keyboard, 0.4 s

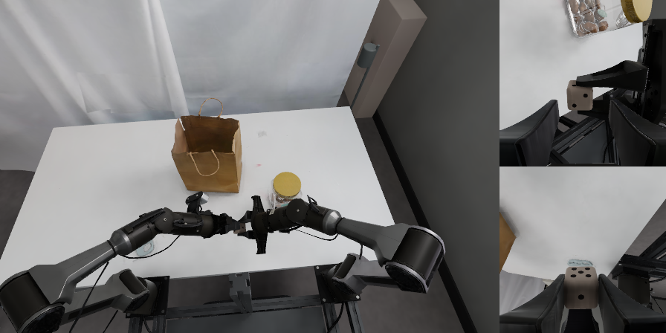R -36 775 258, -71 71 7, 7 17 -98, 29. L -73 743 252, 69 70 17, 72 -69 -7, 50. Camera 923, -1 85 52, 100 2 0

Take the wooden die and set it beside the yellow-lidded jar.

R> d30 r1 w2 k2 l2 x29 L> a35 r36 s9
